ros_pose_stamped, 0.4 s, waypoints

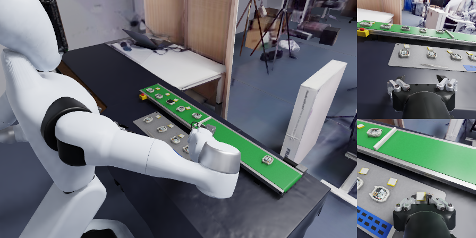R 561 -173 15, 53 23 -82, 39 -92 0, 26. L 369 237 34, 84 -15 -52, -6 -98 17, 90. Camera -115 -723 854, 53 62 -58, 76 -65 1
right_pose: {position: {x: 0.5613, y: -0.1730, z: 0.0148}, orientation: {x: -0.934, y: -0.191, z: -0.295, w: 0.061}}
right_gripper: {position: 0.0259}
left_pose: {position: {x: 0.3685, y: 0.2368, z: 0.0344}, orientation: {x: 0.872, y: 0.014, z: 0.480, w: 0.092}}
left_gripper: {position: 0.0898}

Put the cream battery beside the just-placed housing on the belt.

right_pose: {position: {x: 0.5611, y: -0.1738, z: 0.0328}, orientation: {x: -0.934, y: -0.191, z: -0.295, w: 0.061}}
right_gripper: {position: 0.0107}
